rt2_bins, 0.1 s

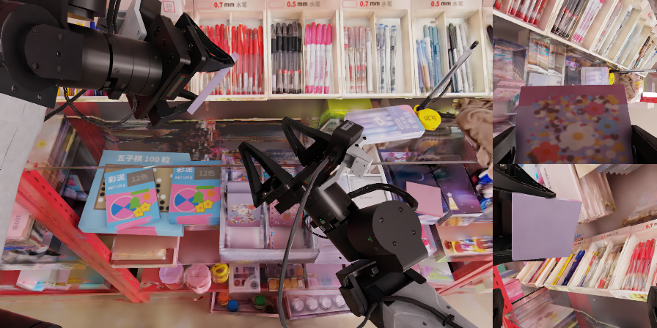R 296 -33 360, 69 63 35, 72 -62 -30, 97. L 341 51 424, 47 -67 -58, 8 -62 78, 74. Camera 5 8 712, 57 -2 -82, -2 -100 1

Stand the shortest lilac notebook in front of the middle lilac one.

0 133 130 136 133 124 134 0 128 126 133 116 131 126 80
